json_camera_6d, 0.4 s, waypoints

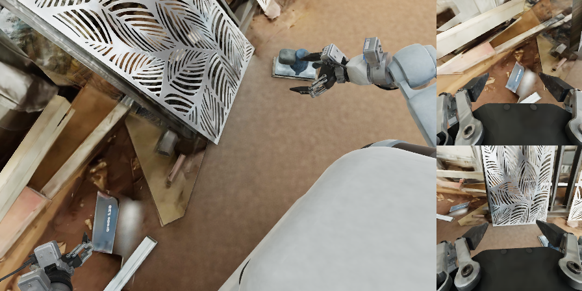R 218 -202 926, -76 -8 65, 36 -88 30, 101. L -396 246 851, -29 -35 89, 92 -36 16, 101. Camera 1186, 0 -32 -95
{"right": {"position": [0.218, -0.202, 0.926], "rotation": [-0.550, -0.460, -0.697, 0.356, -0.884, 0.303], "gripper": 0.101}, "left": {"position": [-0.396, 0.246, 0.851], "rotation": [-0.271, -0.865, -0.423, 0.918, -0.364, 0.155], "gripper": 0.101}}

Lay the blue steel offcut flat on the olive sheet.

{"right": {"position": [0.218, -0.202, 0.926], "rotation": [-0.550, -0.460, -0.697, 0.356, -0.884, 0.303], "gripper": 0.101}, "left": {"position": [-0.401, 0.253, 0.994], "rotation": [-0.143, -0.990, -0.015, 0.984, -0.144, 0.104], "gripper": 0.101}}
